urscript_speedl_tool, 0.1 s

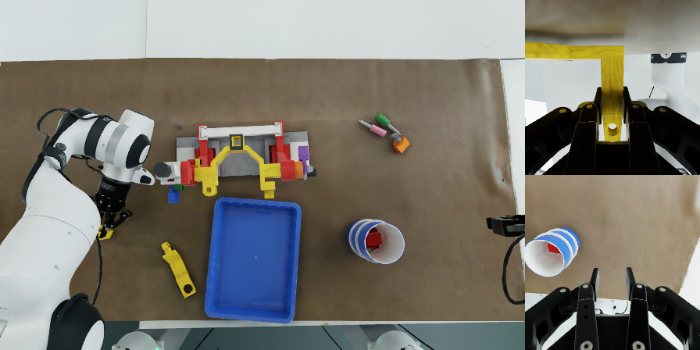R 457 550 -26, 0 100 -1, 100 0 10, 36. L -453 796 -64, -39 24 -89, 91 -1 -41, 23. Camera 858, 0 99 12, 100 0 0

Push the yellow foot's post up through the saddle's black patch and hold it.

speedl(in_tool([0.000, 0.000, 0.000, 0.00, 0.00, 0.00]), a=5) # right
rq_move(150) # right
speedl(in_tool([0.004, 0.000, 0.002, 0.00, 0.00, 0.00]), a=5) # left
rq_move(255) # left
